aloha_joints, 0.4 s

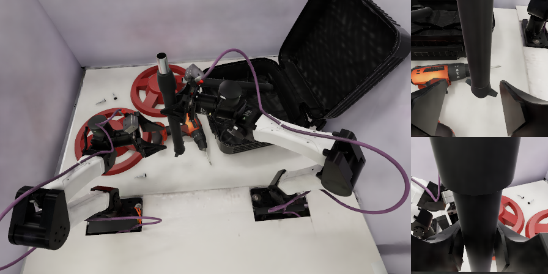R joints 49 72 53 25 -27 7, 211 62 342, 24 97 9, 97 -24 -7, 35. L joints -12 59 17 35 71 6, 199 105 183, 13 -99 -3, -99 -13 1, 73. Camera -200 -33 870, 49 -2 -87, -7 -100 -2
[-0.202, 1.026, 0.304, 0.607, 1.240, 0.101, 0.77, 0.847, 1.251, 0.926, 0.437, -0.470, 0.123, 0.37]

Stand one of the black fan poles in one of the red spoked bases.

[-0.201, 1.023, 0.308, 0.580, 1.239, 0.113, 0.76, 0.847, 1.237, 0.929, 0.507, -0.462, 0.113, 0.00]
